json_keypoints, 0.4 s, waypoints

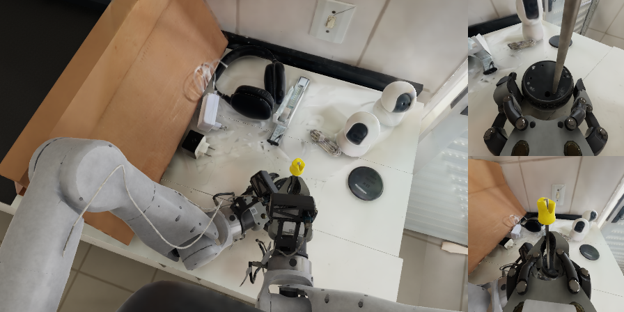R 453 -21 206, 96 28 -6, 27 -96 -1, 5. L 480 -28 29, 74 -62 -25, -64 -77 0, 103. Camera 177 -13 904, 37 15 -92, 37 -93 0
{"right": {"points": [337.7, -54.4, 213.1, 449.4, -9.3, 206.5, 456.3, -33.5, 206.2]}, "left": {"points": [390.7, 46.3, 58.4, 440.5, -75.4, 29.0, 519.2, 18.6, 28.8]}}

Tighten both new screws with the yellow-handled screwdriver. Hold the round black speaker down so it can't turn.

{"right": {"points": [336.2, -54.9, 212.2, 448.7, -12.4, 205.0, 454.2, -31.6, 204.9]}, "left": {"points": [390.9, 45.2, 60.3, 453.7, -60.4, 29.3, 506.0, 2.1, 29.3]}}
